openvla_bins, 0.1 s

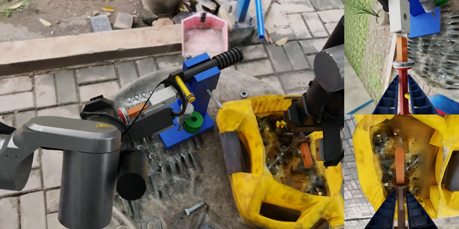R 279 38 853, -3 45 89, -100 2 -4, 16. L -116 16 746, -3 -21 98, 35 91 21, 16. Camera 849, 7 -50 -87

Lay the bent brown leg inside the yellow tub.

127 136 143 128 128 128 0 131 127 129 128 128 128 0
